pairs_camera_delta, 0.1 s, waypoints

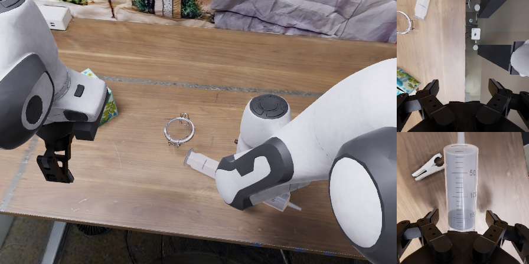R 127 135 939, 0 56 83, -50 72 -48, 82. L -222 44 670, 0 57 82, -11 81 -57, 85. Camera 885, 0 -55 -83

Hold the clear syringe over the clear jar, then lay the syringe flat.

R: position x=+0 y=+1 z=+0 rotation rx=+0.0 ry=-0.4 rz=-0.3 grip=-37
